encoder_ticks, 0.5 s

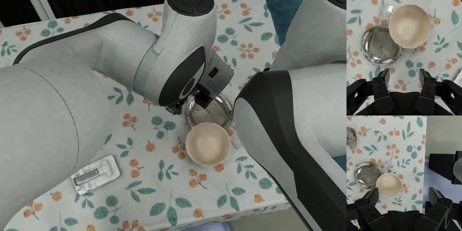R joints 0 -41 -1 -154 -1 112 44, 326 -255 305, -2 -1 -100, -100 -2 2, 85. L joints -22 16 -17 -116 6 132 51, 465 -125 183, 0 -1 -100, -66 75 -1, 52. Camera 132 -35 866, 40 -7 -91, -18 -98 0
2052,1587,2041,296,2036,3327,2548,85,1796,2232,1850,728,2114,3548,2629,52

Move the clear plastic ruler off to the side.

2052,1587,2041,296,2036,3327,2548,85,1742,2416,1848,930,2184,3515,2687,52
